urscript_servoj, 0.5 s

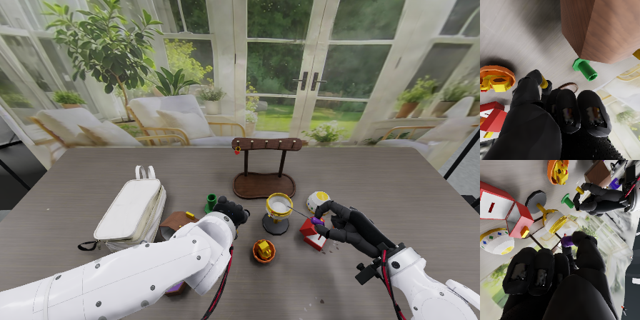R joints -101 -44 71 -93 -8 -23 -12, 436 -188 167, 18 97 -18, -98 18 1, 14, tips -12 -138 204, -2 -152 194, -10 -118 108, 4 -115 107, 15 -113 96. L joints 52 -61 -14 -94 65 32 -35, 459 8 72, -2 -17 -99, 99 -12 0, 11, tips -6 147 194, 0 152 179, -8 128 111, 4 125 96, 20 119 86. Camera 167 -8 616, 73 1 -68, 2 -100 0
servoj([-1.7678, -0.7635, 1.2358, -1.6270, -0.1445, -0.3992, -0.2035]) # right
rq_move(219) # right
set_thumb([-0.012, -0.138, 0.204]) # right
set_index([-0.002, -0.152, 0.194]) # right
set_middle([-0.010, -0.118, 0.108]) # right
set_ring([0.004, -0.115, 0.107]) # right
set_little([0.015, -0.113, 0.096]) # right
servoj([0.9111, -1.0717, -0.2503, -1.6420, 1.1279, 0.5548, -0.6102]) # left
rq_move(226) # left
set_thumb([-0.006, 0.147, 0.194]) # left
set_index([0.000, 0.152, 0.179]) # left
set_middle([-0.008, 0.128, 0.111]) # left
set_ring([0.004, 0.125, 0.096]) # left
set_little([0.020, 0.119, 0.086]) # left

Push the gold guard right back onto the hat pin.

servoj([-1.7355, -0.8010, 1.2154, -1.6750, -0.1443, -0.3322, -0.1889]) # right
rq_move(255) # right
set_index([-0.002, -0.153, 0.194]) # right
servoj([0.9501, -1.0017, -0.3822, -1.7502, 0.9516, 0.4615, -0.4673]) # left
rq_move(255) # left
